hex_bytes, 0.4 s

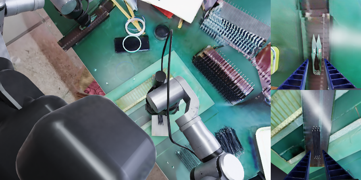R 104 1013 139, -1 100 0, 100 1 4, 31. L -226 1028 556, 18 97 19, 72 0 -69, 41. Camera 1057, 0 97 23, 100 0 0

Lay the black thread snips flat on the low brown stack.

8108025CD7F28077F4B3E84B8066CB800809808987
